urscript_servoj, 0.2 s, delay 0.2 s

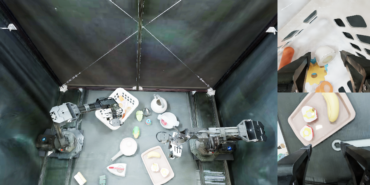R joints -2 -26 48 24 50 -1, -64 -202 133, -30 32 -90, 92 -15 -36, 51. L joints 34 15 20 -8 64 110, 174 168 28, -19 7 -98, -28 95 12, 54. Camera -219 15 1247, 45 -2 -89, 1 -100 3
servoj([-0.0376, -0.4553, 0.8345, 0.4116, 0.8756, -0.0168]) # right
rq_move(45) # right
servoj([0.5944, 0.2682, 0.3489, -0.1366, 1.1201, 1.9164]) # left
rq_move(31) # left

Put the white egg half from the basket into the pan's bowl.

servoj([-0.0121, -0.5039, 0.8216, 0.3909, 0.9084, 0.0326]) # right
rq_move(42) # right
servoj([0.5935, 0.2682, 0.3491, -0.1366, 1.1199, 1.9164]) # left
rq_move(30) # left
